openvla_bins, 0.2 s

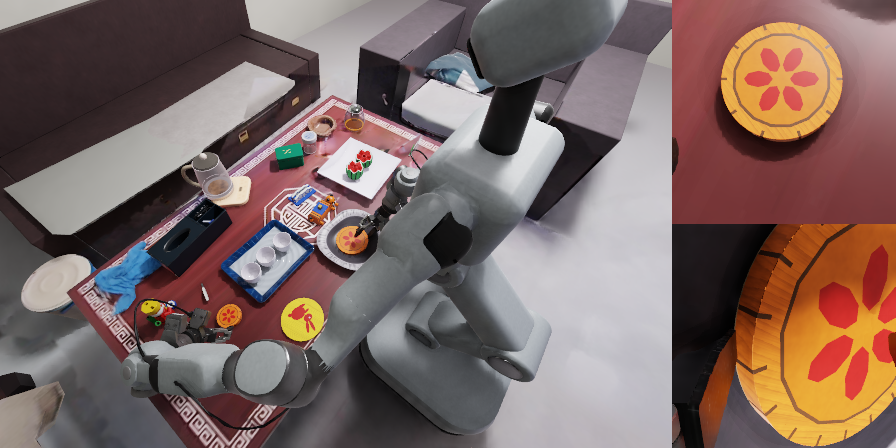R 105 48 1169, -51 62 60, -79 -7 -61, 66. L -375 319 925, 9 7 99, 98 15 -10, 98. Camera 1035, 0 -56 -83

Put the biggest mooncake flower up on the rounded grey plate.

132 127 128 127 128 128 169 128 128 128 128 128 128 251
